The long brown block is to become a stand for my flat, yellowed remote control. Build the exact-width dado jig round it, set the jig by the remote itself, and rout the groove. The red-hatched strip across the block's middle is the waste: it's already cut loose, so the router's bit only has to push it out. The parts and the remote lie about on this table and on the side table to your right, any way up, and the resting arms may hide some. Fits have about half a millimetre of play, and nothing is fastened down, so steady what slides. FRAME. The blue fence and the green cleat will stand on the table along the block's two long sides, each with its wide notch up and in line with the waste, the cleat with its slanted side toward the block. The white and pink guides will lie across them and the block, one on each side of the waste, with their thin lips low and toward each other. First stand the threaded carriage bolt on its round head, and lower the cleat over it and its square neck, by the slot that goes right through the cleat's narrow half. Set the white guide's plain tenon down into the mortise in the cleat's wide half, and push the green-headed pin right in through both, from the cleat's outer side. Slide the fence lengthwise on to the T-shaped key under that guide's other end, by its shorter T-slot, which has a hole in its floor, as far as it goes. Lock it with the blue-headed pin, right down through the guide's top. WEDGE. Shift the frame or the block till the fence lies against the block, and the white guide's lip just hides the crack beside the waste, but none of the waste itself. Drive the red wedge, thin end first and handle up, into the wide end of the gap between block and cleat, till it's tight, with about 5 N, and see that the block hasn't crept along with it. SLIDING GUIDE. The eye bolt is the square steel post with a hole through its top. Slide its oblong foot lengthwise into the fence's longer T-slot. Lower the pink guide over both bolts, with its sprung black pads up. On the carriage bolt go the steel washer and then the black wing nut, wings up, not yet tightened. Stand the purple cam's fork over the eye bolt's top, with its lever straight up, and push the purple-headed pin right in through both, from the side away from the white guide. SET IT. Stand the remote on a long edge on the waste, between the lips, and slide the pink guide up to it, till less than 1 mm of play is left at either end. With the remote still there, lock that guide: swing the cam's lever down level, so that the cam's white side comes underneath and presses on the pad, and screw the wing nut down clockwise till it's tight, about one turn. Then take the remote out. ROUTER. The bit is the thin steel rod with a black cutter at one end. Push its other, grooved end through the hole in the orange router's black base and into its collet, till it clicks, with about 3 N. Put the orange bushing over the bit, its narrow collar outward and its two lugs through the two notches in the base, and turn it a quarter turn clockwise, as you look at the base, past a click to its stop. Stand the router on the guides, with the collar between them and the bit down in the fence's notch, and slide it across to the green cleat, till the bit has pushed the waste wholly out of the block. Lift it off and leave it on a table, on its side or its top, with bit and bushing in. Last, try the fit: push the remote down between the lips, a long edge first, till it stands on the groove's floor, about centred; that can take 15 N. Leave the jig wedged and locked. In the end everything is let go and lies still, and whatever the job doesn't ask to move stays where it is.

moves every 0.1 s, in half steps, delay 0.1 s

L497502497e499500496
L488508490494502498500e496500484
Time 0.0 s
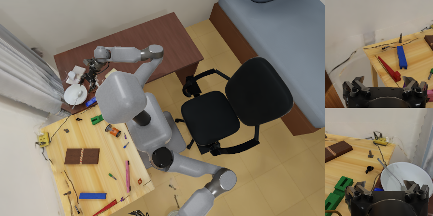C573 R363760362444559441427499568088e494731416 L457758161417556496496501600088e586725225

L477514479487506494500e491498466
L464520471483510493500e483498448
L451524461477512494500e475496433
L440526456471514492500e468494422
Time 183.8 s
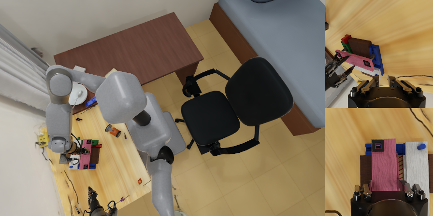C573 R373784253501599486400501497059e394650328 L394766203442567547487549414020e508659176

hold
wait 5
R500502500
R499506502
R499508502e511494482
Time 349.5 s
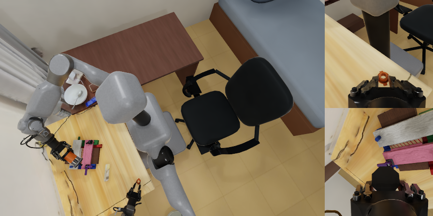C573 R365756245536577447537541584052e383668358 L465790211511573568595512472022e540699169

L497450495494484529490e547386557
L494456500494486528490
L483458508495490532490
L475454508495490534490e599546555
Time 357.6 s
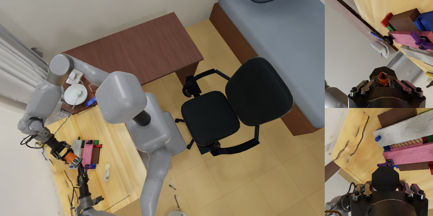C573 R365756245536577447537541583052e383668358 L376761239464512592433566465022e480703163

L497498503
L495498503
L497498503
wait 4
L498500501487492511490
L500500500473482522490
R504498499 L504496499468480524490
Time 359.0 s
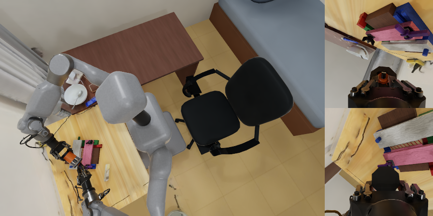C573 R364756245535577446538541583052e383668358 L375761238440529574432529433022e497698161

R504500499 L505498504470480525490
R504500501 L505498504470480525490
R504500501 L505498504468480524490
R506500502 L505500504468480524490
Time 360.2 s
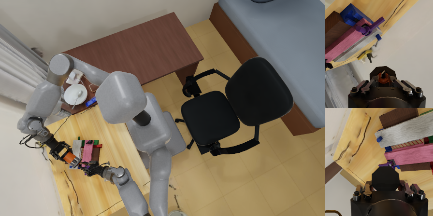C573 R364755245535576446538541583052e383668359 L374760237403519518475446420022e498705160

R505506504 L505508505469482522490
R503506503 L502508507482490512490e457542507
R503506505 L500508506e491524502
hold
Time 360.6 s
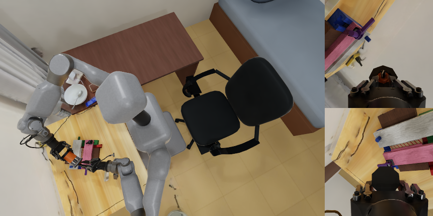C573 R365756245535577447537541583052e383668358 L375760238401509506489431428022e486711162

hold
hold
L501500498499500502514
L501500498499500502506
hold
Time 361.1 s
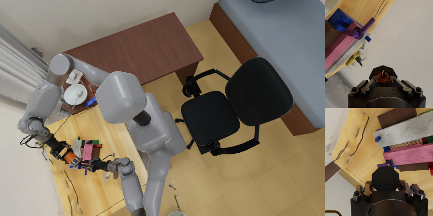C573 R365756245535577447537541583052e383668358 L375761238401509506489431429028e486712162

hold
hold
hold
hold
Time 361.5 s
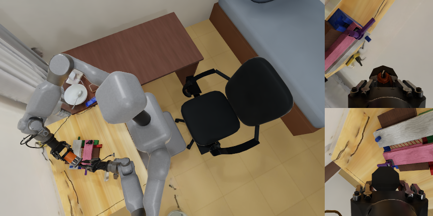C573 R365756245535577447537541583052e383668359 L375761238401509506490431429028e487712162

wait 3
R497504495499520502490 L508506492
R496508491501540504490 L518512486
R498508491501552502490 L531524479503500497500
R498506491498560501490 L539532478
R500506494496562499490 L547536465521492483500
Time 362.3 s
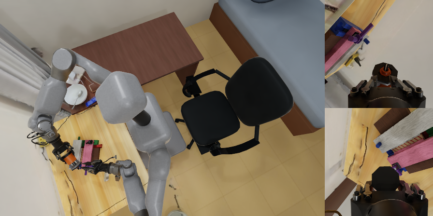C573 R363757243515577438562542567052e386665365 L378762234400507506491431428027e493711161

R504506495493562494490e520486526 L550536456540486470500
R504506493491560489490 L538516461549484466500
R501506496489560487490 L525500463553482467500e604486508
R500504492486558484490 L514486471550484468500e592490511
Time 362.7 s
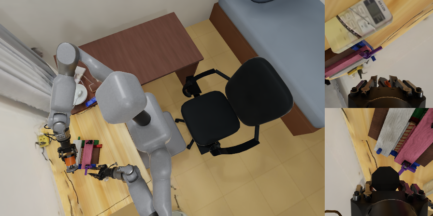C573 R363759241486573433590538522052e389665371 L387770225405532501487463408027e512708161

R501504490484556481490 L512486470550484468500
R498504491482554474490 L506480472550482470500
R497502489481552472490 L502480469548482470500
R493500488479552471490e487516488 L501482467548484470500
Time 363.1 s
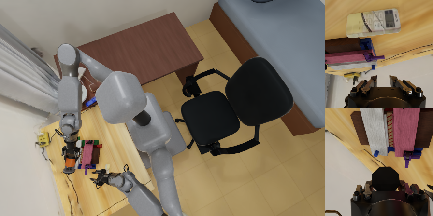C573 R363760239472569433596523484052e387670372 L390770220415552505494498400027e524706163

R496498486478550469490e487514486 L498480462550482470500
R495500488479548465490 L499482460550480468500
R493500488479546465490 L499482458550480468500
R491498487477544463490 L500484454551482466500
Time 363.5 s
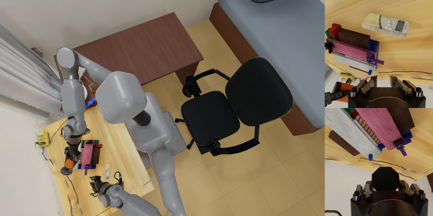C573 R363761237465567435585493447052e384674369 L392768214429568518511535407027e528705164

R491500487478544459490 L501488451551482466500
R486498490481544457490 L502490449540484474500e490506497
R485496487481544457490 L505494454531486479500e494508498
R485496487483542456490 L505498476518492488500
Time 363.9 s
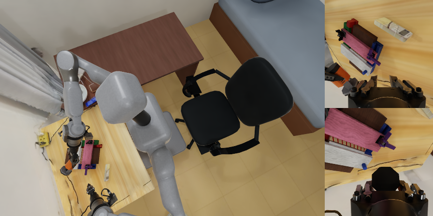C573 R364762235467570437551457425052e381680368 L394766204443574535534560428027e527704164

R485498487486540454490 L500500492505498497500
R482498489488540453490 L500500506
R484500489493540450490 L500500506
R482500489497538449490e491508481 L500500506
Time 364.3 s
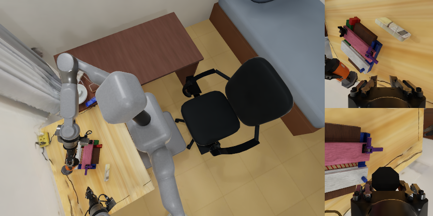C573 R364764234477577441507441420052e378684366 L394766202444574536535561429027e527705163

R483498487499536450490 L502500507
R478500490504534449490 L502500507
R480502488509534446490 L501500504
R480504488513532447490 L501500504
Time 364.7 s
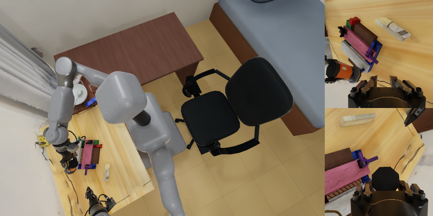C573 R365765232494585447469448420052e376687361 L394766202444574536535561429027e527705163

R478506490516530449490 L501500504
R477512494523528448490 L501500504
R477516494527526449490e489504414 L501500504
R475516493523520461490e493504421 L501500504
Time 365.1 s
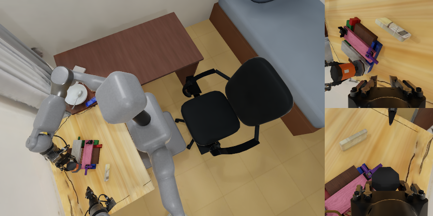C573 R366768231525589462436486424052e373689347 L394766203444574536535561429027e526705163

R472518496520516472490
R478510498510512486490
R484504500501506496490
R489500501
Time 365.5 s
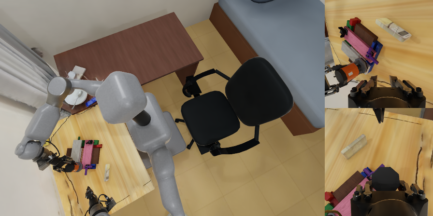C573 R364771230534588468430501428052e372691337 L394766203444574536535561429027e526705163

R489500501
R492498500
R492498500
R494498500
R494498500
R494498500
R492498500
R492498500
R494498500
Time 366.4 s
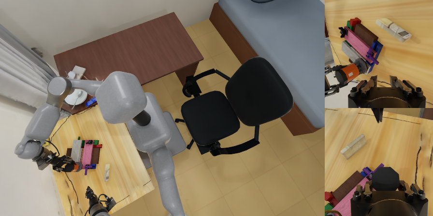C573 R363771231534588467430501428052e372691338 L394766203444574536535561429027e526705163

R496498501
R496498501
R496498501
R496498499
R496498499
R496498501
R496498501
R496498499
R496498499
R496498499
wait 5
R500510500
R502520501
R502526501
R502528501
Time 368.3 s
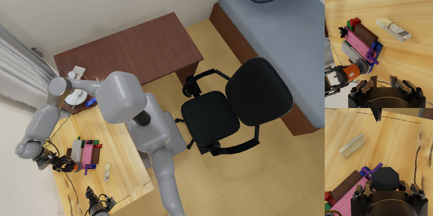C573 R363772230534588467430500429052e372692337 L394766203444574536535561429027e526705163

R500528500e500496492
R499528502e501494490
R497518503
R498508501
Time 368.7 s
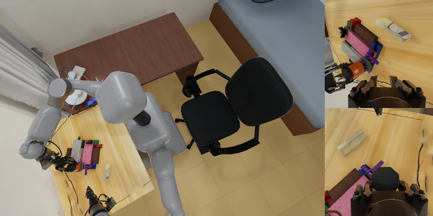C573 R363777230534588467430501428052e372692337 L394766203444574536535561429027e526705163

R500506500
R500508500
R500508500
R500506500
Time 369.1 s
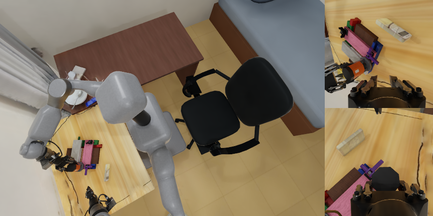C573 R363778230534588467430500428052e372692337 L394766203444574536535561429027e526705163

R500504500
R500504500
R500504500
R500504500
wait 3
R500502508
R500500516
R499500525
R498500529
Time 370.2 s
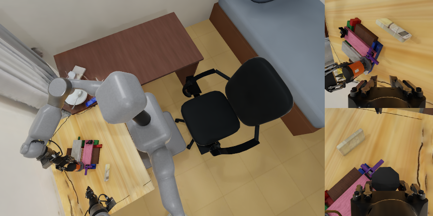C573 R363778232534588466430500429052e372692339 L394766203444574536535561429027e526705163

R499500533
R499500539
R499500541e506482531
R499500541e507480529
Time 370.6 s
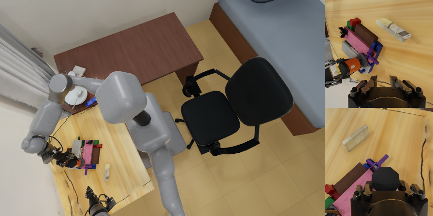C573 R363778238534588466430500429052e373691344 L394766203444574536535561429027e526705163

R501502542
R501500542
R501500540
R501500542
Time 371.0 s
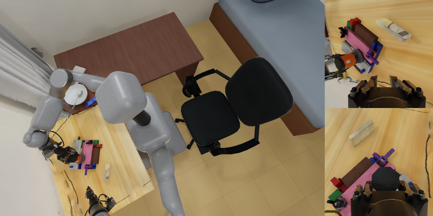C573 R363778245534588466430500429052e374689350 L394766203444574536535561429027e526705163

R501500542
R501500542
R503500542e509484527
R503500542e509484527
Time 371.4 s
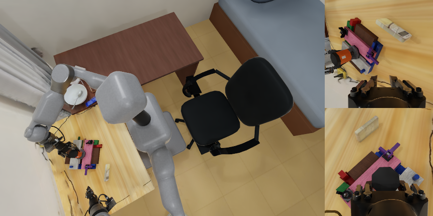C573 R363778253534588466430500429052e375688357 L394766203444574536535561429027e526705163

R501500542
R501500540
R501500540
R503500542
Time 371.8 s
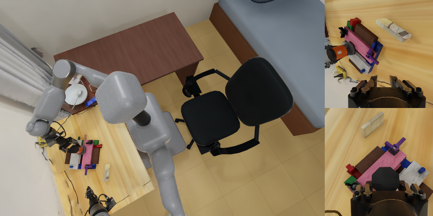C573 R362778260534588466430500429052e377686362 L394766203444574536535561429027e526705163

R503500528
R503500513e503490503
R503500505
R501500504
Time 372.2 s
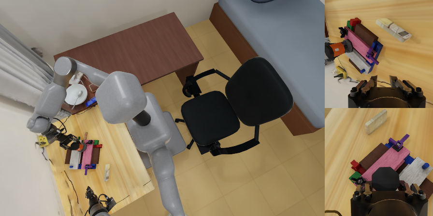C573 R362778263534588466430500429052e378686365 L394766203444574536535561429027e526705163

R501500504
R501500504
R503500505
R503500505
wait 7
R499486498
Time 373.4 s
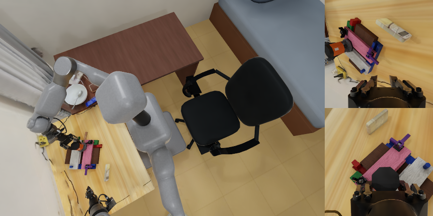C573 R363778264534588467430500429052e378685365 L394766203444574536535561429027e526705163

R499474498
R496456493
R496446493497498503490
R504442501494482521490
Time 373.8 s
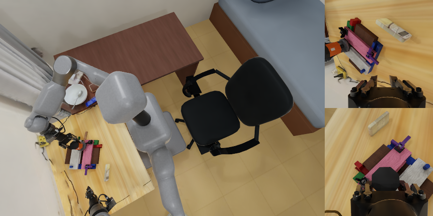C573 R363772265534588468431501428052e380682367 L394766203444574536535561429027e526705163

R516444511492466535490e531448531
R536454518488454536490e536454543
R543470531488448536490
R549486539487446532490
